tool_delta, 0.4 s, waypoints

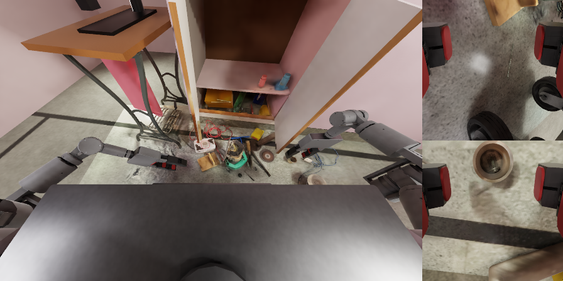R 652 835 393, 1 100 6, -100 1 1, 106. L -222 774 288, 69 73 6, 73 -68 -6, 106. Base. Camera 931, 0 84 54, 100 0 0

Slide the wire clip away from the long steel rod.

R500500500 L500500500500500500500 B484495500
